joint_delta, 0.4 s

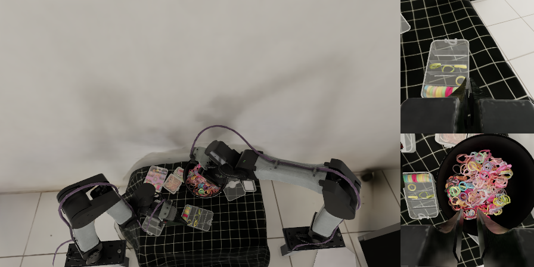R joints 57 100 73 -27 -5 -5, 217 -32 114, 23 55 -80, 90 -43 -3, 21. L joints -53 108 17 65 55 21, 81 74 26, -34 -91 -24, -94 35 1, 1. Camera -137 14 993, 54 -2 -84, -7 -100 -2

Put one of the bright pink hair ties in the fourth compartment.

R583378314770511539490 L500500500500500500499
